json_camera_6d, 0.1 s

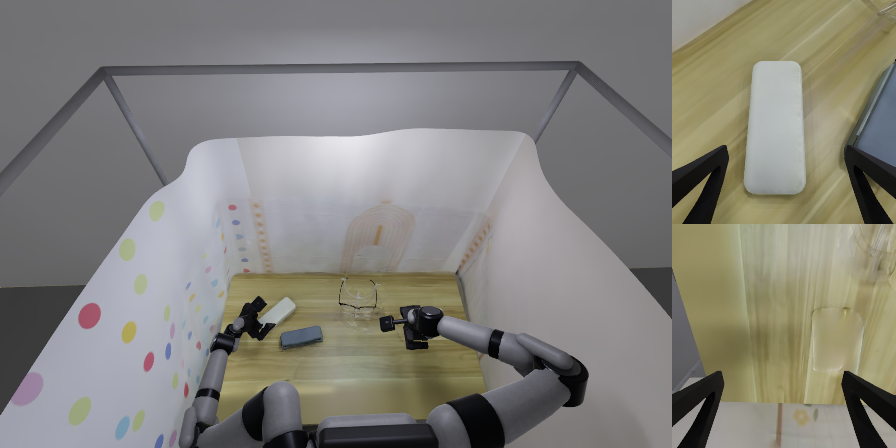R 245 363 1055, 0 64 77, -3 -77 64, 90. L -272 363 1236, 50 5 86, 71 54 -45, 89. Camera 1277, 1 -64 -77
{"right": {"position": [0.245, 0.363, 1.055], "rotation": [-1.000, 0.023, -0.018, -0.030, -0.766, 0.642], "gripper": 0.090}, "left": {"position": [-0.272, 0.363, 1.236], "rotation": [0.491, -0.839, -0.237, 0.711, 0.542, -0.447], "gripper": 0.089}}

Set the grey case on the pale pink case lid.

{"right": {"position": [0.245, 0.363, 1.055], "rotation": [-1.000, 0.024, -0.018, -0.030, -0.766, 0.642], "gripper": 0.090}, "left": {"position": [-0.236, 0.371, 1.223], "rotation": [0.677, -0.725, -0.131, 0.600, 0.646, -0.473], "gripper": 0.090}}
